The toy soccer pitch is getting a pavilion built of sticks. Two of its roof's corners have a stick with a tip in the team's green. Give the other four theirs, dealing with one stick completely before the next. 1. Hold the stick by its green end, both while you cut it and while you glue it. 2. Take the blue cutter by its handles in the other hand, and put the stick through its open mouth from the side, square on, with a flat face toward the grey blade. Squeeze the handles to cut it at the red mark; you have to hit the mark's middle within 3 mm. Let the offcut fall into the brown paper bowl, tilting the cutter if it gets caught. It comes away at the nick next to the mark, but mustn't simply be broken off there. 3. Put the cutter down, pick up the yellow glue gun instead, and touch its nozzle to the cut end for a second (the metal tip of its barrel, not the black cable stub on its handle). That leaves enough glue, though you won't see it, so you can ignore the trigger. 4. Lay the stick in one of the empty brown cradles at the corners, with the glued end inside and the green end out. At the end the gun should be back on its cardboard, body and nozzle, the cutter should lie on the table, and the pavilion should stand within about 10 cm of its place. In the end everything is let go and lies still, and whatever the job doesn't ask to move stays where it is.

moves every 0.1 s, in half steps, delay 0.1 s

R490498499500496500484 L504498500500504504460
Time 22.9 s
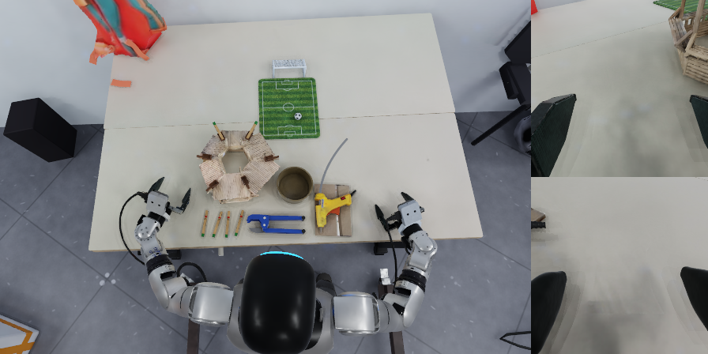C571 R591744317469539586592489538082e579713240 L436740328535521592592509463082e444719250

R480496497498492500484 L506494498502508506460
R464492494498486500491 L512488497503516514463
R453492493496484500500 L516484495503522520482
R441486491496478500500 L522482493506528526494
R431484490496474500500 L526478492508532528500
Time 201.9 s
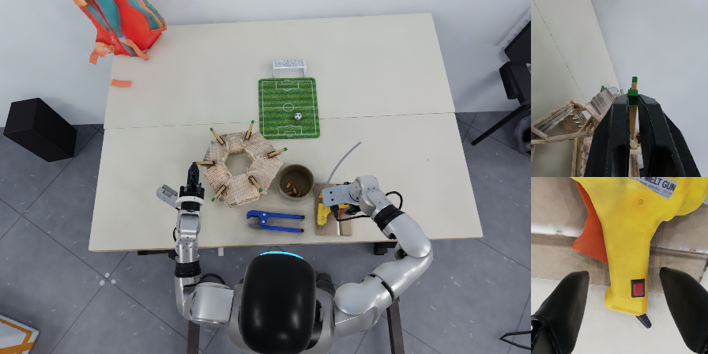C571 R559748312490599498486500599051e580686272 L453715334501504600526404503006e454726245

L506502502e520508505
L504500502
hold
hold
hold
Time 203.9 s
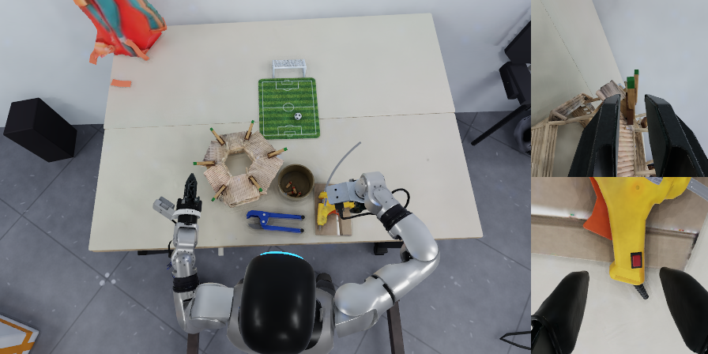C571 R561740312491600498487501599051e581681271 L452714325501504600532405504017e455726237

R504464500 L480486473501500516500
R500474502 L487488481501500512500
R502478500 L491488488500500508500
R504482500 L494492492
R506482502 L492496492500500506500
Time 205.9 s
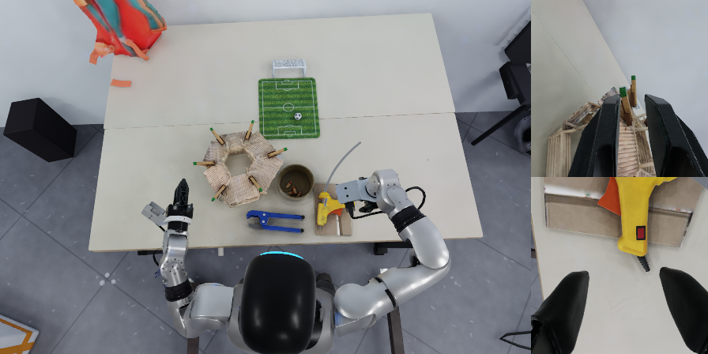C571 R565731310490599498486501599051e583675268 L448710320501504600545411503017e454725235

hold
hold
hold
hold
hold
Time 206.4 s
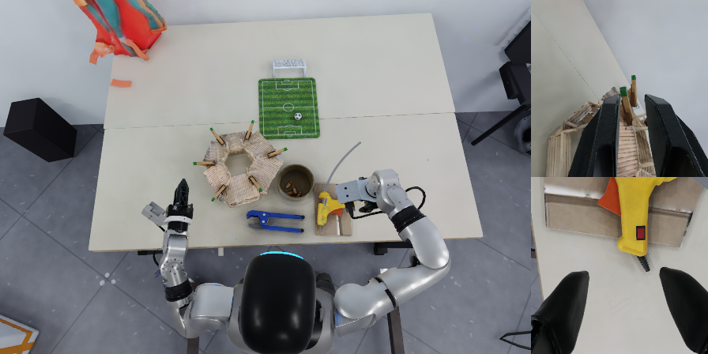C571 R565731310490599498486501599051e583675268 L448710320501504600545411503017e454725234

hold
hold
hold
hold
hold
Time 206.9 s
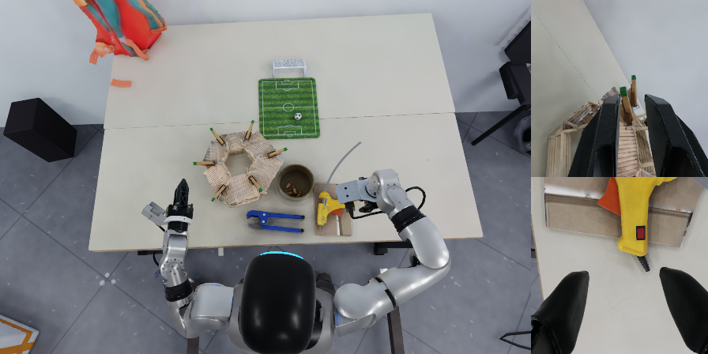C571 R565731310490599498486501599051e583675268 L448710320501504600545411503017e454725234

done
